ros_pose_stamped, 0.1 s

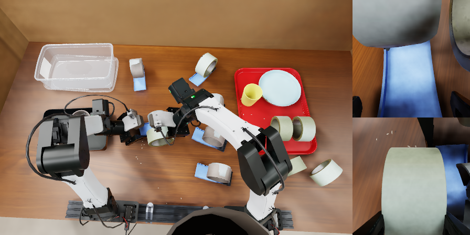R 279 64 117, -14 51 -85, 97 25 -1, 48. L 320 173 27, 26 -73 -63, -95 -31 -3, 79. Camera 0 13 908, 39 2 -92, 5 -100 0
right_pose: {position: {x: 0.2790, y: 0.0641, z: 0.1173}, orientation: {x: -0.588, y: -0.761, z: -0.164, w: 0.219}}
right_gripper: {position: 0.0478}
left_pose: {position: {x: 0.3198, y: 0.1733, z: 0.0271}, orientation: {x: 0.726, y: -0.535, z: 0.359, w: 0.242}}
left_gripper: {position: 0.0789}

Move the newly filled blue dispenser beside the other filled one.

right_pose: {position: {x: 0.2790, y: 0.0641, z: 0.1172}, orientation: {x: -0.589, y: -0.761, z: -0.163, w: 0.219}}
right_gripper: {position: 0.0037}
left_pose: {position: {x: 0.3174, y: 0.1736, z: 0.0173}, orientation: {x: 0.733, y: -0.528, z: 0.349, w: 0.251}}
left_gripper: {position: 0.0786}
